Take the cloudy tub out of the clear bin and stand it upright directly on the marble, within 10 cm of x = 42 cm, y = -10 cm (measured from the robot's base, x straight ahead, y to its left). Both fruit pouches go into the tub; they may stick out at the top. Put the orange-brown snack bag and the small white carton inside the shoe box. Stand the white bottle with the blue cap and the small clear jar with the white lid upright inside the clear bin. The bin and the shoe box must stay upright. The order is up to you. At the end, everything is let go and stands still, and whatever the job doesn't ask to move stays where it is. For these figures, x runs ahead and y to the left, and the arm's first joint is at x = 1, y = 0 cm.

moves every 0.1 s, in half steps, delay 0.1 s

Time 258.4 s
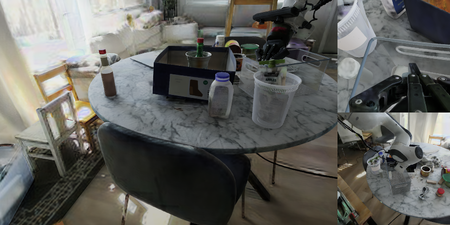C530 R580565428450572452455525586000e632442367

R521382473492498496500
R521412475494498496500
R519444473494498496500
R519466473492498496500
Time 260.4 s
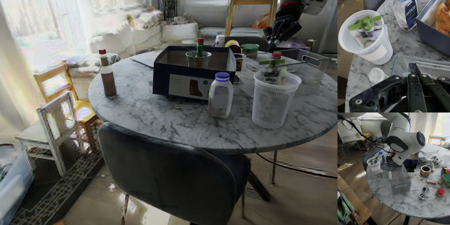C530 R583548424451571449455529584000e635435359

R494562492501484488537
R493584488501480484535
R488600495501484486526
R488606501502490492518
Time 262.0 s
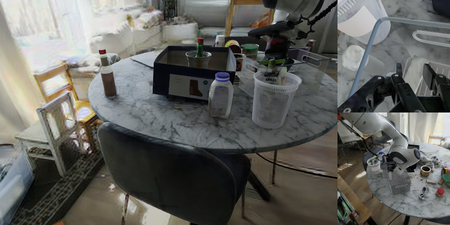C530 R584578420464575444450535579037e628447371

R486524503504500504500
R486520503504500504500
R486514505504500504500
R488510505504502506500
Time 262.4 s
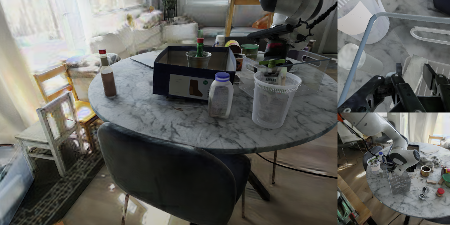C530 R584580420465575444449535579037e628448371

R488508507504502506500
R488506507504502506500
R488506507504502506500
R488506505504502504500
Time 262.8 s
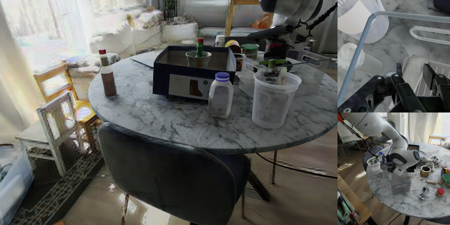C530 R583580420464575444449535579037e628448372

R492504504
R496502502
hold
hold
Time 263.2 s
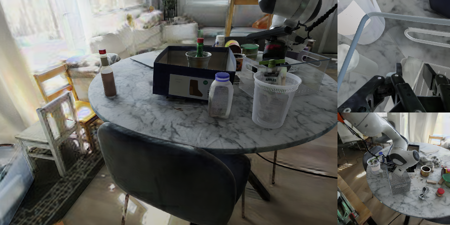C530 R582581421463575445449533579037e628448372

hold
hold
R500504498498510508500
R496508496495518516500
R500514496495516514500
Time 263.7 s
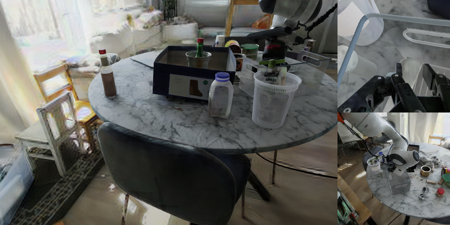C530 R581581421460574446450532581037e628449372

R504518494497510510500
R502518496
R496514496
R494510496
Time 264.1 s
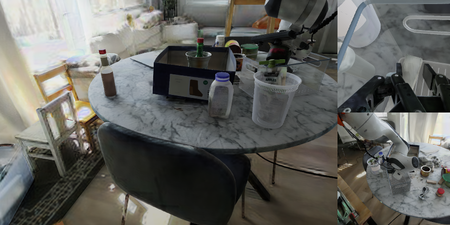C530 R582584421453571447453531583037e630449374

R496506498
R496504502502500500500
R496504506504502500500
R496504508506502500500
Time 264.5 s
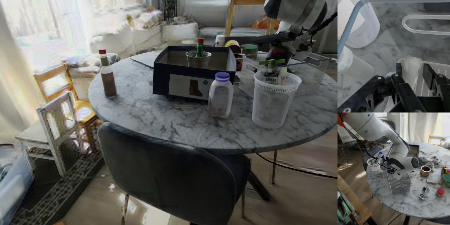C530 R581584421453571448453530583037e630450374

R496504508508502500500
R497504510512504499500
R497504512514506499500
R499504512516508495500
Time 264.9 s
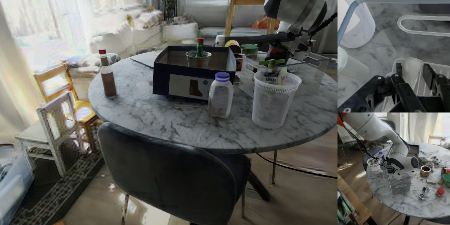C530 R580585423451572450454527585037e630450374

R501504510516508493500
R503504510516510491500
R504502508517512489500
R506502504512510491500
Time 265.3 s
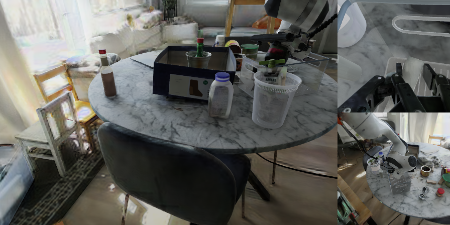C530 R580585425450576458458522588037e630448372

R506500498508506492500
R506500494504504492500
R506500494502502494500
R506500494502502494500
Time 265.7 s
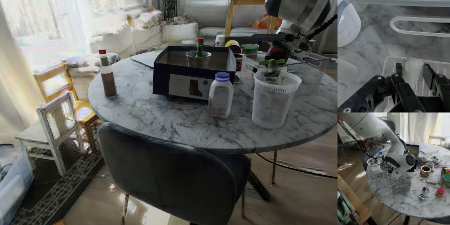C530 R580585426451578462461519590037e629446370

R506500494
R504500494
R504500494
R504498494
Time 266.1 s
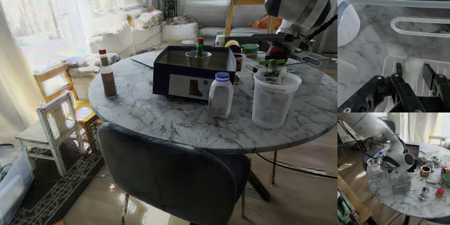C530 R580585426452580464462518591037e629445370

R504498494
R502498496
hold
hold
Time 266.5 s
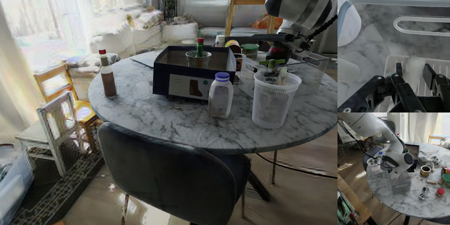C530 R581585426452580464463519591037e629445369

hold
R498498500498500500462
R498498500498500500462
R498498500498498500465
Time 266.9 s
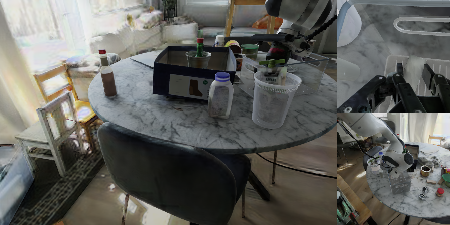C530 R581585426452580464463519591030e629445369

R500498500500498502474
R500498500500498502475
R500498500500498502476
R500498500500498502476
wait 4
R502478504
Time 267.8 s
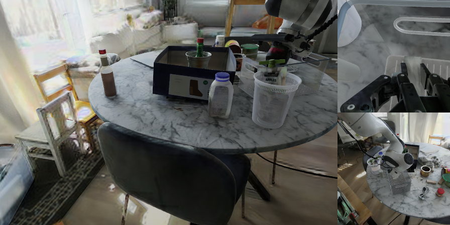C530 R581585425452580464463519591024e629445369

R506456508
R507418510
R507386512
R507360510
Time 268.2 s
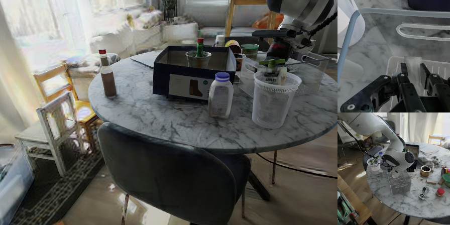C530 R581580426452579463461519590024e630442367

R506346506
R508342500
R508344496498504496490
R508392494498504496490
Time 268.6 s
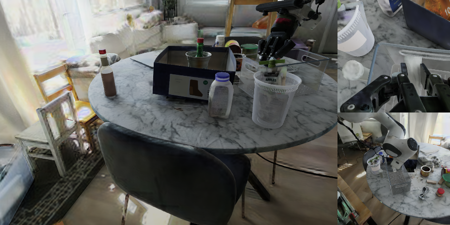C530 R581559428452579463460518590024e633435358

R506438494498506496490
R504480496498506496490
R504504494496504496490
R504510494
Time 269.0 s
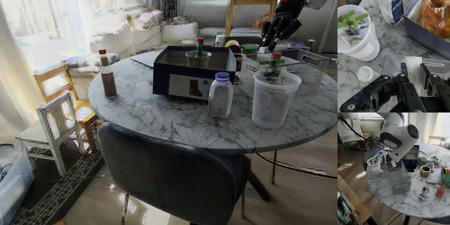C530 R582547427452579463461518590024e635430352

R502508498
R500504502
R500502504
R500502504
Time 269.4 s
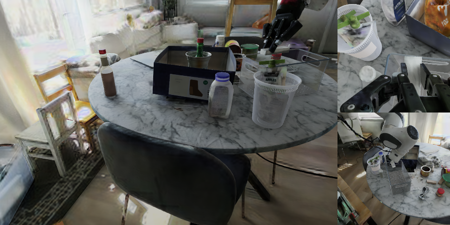C530 R582548427452580463462520590024e635430352

R498502504
R498502504
R498502504
R498502504
R498500504
R498500504
R498500506
R481490527506494496490
R462480548510486493490
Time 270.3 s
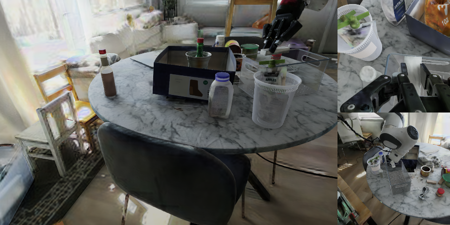C530 R582548427453580462462520590024e635430352

R455478554512484491490
R443486563513480489490
R437496565513478487490
R434504573513476485490
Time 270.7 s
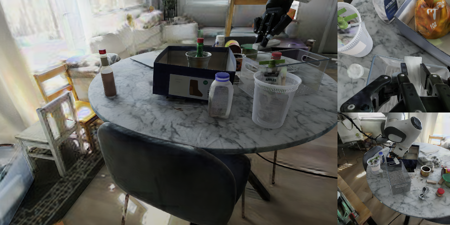C530 R577545434459584465456515588024e633432355

R447506557509480488490
R447506559509480488490
R447506563509478488490
R440502571511476487490
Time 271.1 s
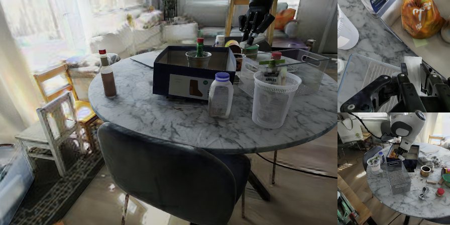C530 R569545443468589468448512584024e627438360

R449500558507480488490
R443502559509480486490
R441504563509478486490
R434502573513476485490
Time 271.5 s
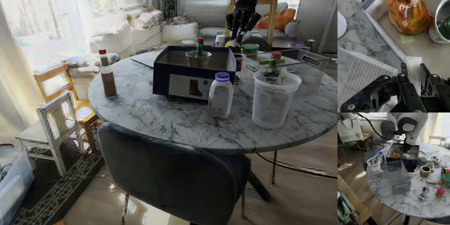C530 R562545452477593470440510579024e622445366

R445502559509480488490
R443518559509480488490
R443532559509480486490
R445538559509480486490
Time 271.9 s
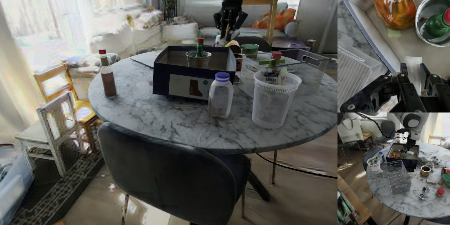C530 R554546460485595474433510574024e616455372

R452562546506486490490
R460580530504490494490
R471594519502494496490
R479572513
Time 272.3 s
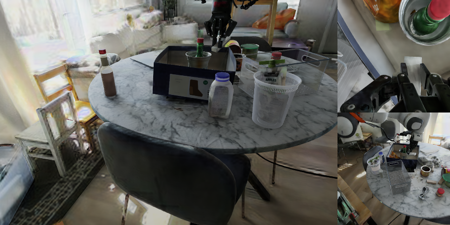C530 R549555466491597476430511570024e611467377

R479572515
R477570515504496500490
R475570515506496500490
R475564513506496500490
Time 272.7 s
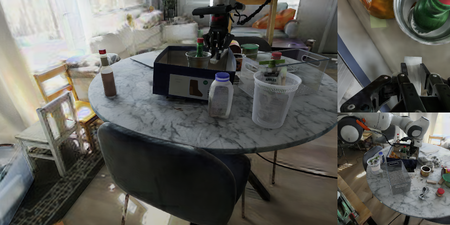C530 R549567467492596475430513570024e610475380

R475556511506496502490
R476546509506496502490
R476536509506494502490
R478530507504494502490
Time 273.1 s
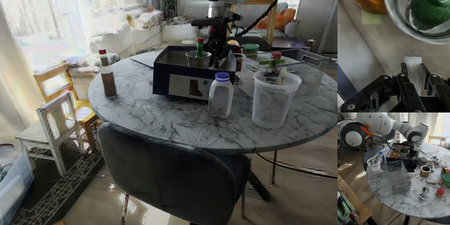C530 R548576468492596475430512571024e609481381

R478522507504494502490
R478520507504494502490
R478518505504494502490
R478518505504494502490
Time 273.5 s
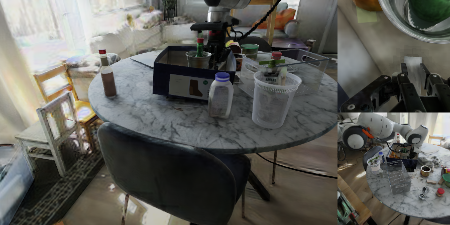C530 R548579468492596475430512570024e609484382

R480514503504494502490
R480514503504494502490
R480512501504494502490
R480508501504494502514
